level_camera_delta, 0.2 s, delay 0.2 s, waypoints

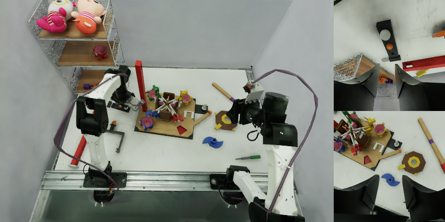R 302 654 387, -29 56 77, 95 7 31, 48. L -243 867 575, -3 100 4, -51 1 -86, 32. Camera 953, 2 86 51, 100 -3 0

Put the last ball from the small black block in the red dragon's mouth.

R500500500500500500501 L499499498499500501499
